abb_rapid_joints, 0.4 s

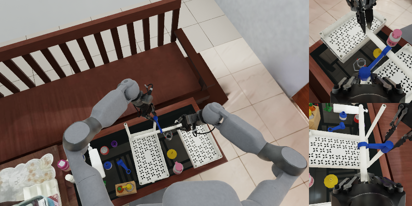R joints 2 41 -46 93 13 -15 -56, 494 -62 276, 10 53 -84, 94 22 25, 15. L joints -24 -66 74 -59 -33 0 70, 552 45 268, -18 -41 -89, -91 42 -1, 26. Camera 65 52 1461, 44 -1 -90, -3 -100 -1
T_ROB_R: MoveAbsJ [1.6,41.3,-46.2,93.0,13.4,-15.0,-56.4], vmax, fine, tool0;
T_ROB_R: g_MoveTo 15.3;
T_ROB_L: MoveAbsJ [-24.1,-65.6,73.8,-58.7,-32.6,-0.4,69.9], vmax, fine, tool0;
T_ROB_L: g_MoveTo 25.9;

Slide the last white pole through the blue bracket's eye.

T_ROB_R: MoveAbsJ [1.4,42.7,-46.3,94.0,13.3,-17.2,-55.5], vmax, fine, tool0;
T_ROB_R: g_MoveTo 0.0;
T_ROB_L: g_MoveTo 0.0;
